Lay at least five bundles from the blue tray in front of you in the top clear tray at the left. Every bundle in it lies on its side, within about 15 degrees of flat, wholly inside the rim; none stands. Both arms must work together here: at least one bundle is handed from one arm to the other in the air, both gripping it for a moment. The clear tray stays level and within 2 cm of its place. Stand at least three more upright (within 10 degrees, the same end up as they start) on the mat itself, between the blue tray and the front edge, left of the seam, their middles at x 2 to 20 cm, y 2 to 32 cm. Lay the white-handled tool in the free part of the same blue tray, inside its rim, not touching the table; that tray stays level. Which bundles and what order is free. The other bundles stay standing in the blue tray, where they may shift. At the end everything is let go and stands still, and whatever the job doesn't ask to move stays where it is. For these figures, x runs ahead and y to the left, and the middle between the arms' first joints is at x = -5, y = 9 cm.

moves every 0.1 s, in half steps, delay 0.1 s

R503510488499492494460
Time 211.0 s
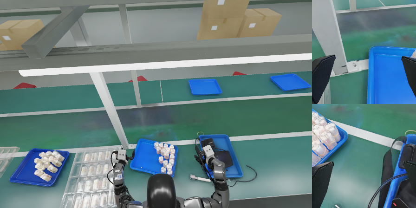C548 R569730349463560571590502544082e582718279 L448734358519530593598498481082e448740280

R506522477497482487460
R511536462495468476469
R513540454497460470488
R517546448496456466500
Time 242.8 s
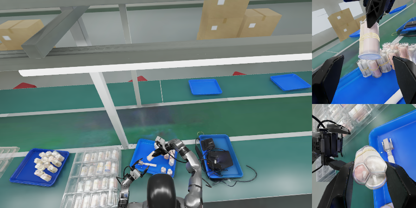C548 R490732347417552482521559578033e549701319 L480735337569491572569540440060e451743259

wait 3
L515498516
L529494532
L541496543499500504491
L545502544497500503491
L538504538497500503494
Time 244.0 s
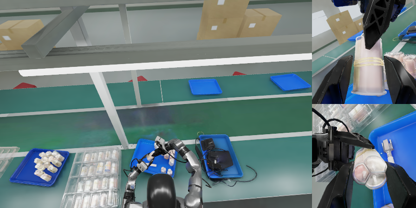C548 R489732347416552483521559578033e549701319 L490733347570490571568540439035e454745269

L499506506498498501486
L499506506500498502486
L499506506500498502486
L499506506
L497504503
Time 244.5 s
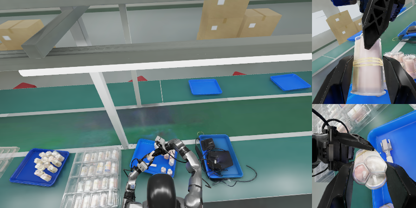C548 R490732347417553484522558578033e549701319 L490733347570490571568540439035e454745269

R501498496498498501522 L497504503
R501498496498498501522 L497504503
R526488504500502498515 L469504491492490500490
R552480515505510495500 L446500477488486499490
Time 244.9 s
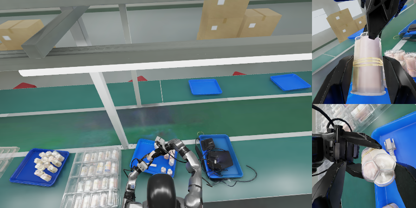C548 R491731346416552481520560577054e551701318 L489735347568493573569539439035e453744267

R563494513516524485500 L409496458480478497490
R558514506521538480500 L387490448477474492490
R550526498526544476500 L374488441473470493490
R544520498530544476500 L370486442473468491490
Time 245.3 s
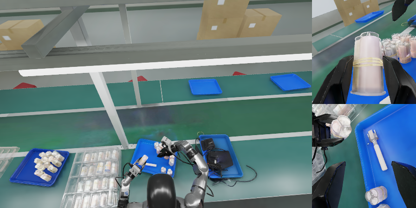C548 R503735348423563503543549576054e561703314 L470737339555506584579528446035e449740255

R543516502532546477500 L370486442471468493490
R547518503530548476500 L369490439469466492490
R548522505530550476500e527550457 L381490440466464494490
R550524506530550476500e518554459 L394492444465460493490
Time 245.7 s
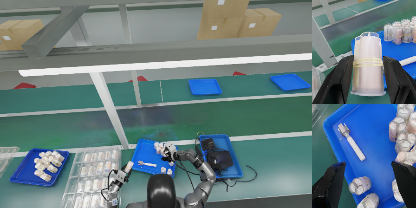C548 R511741346439572533569528567054e569711306 L447738328536522590591514460035e444733244

R555534509533550475500 L414494446462460495490
R559540510533550475500 L422496448460458494490
R551540510528542478500 L430498448460458494490
R545536511523536481500 L434500449458458494490
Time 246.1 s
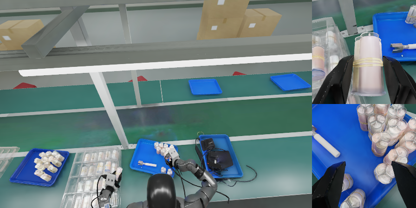C548 R520749346461572557587508549054e571719299 L433738319515543589598504482035e441725239

R529522509515520489500 L422506450460460494490
R519510507510512494500 L406512453460460494490
R511502505505506495500 L404514464472470495490
R510504502503504497500 L413514477483480496490
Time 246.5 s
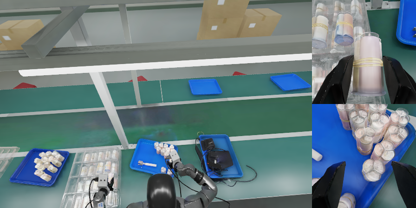C548 R522751347468570564591502542054e571723296 L420740313499563578600499503035e437720240

R510504502 L444508486494490499490
R510502502 L469500492498494501490
R508502502 L489496495
R506502501 L491496496
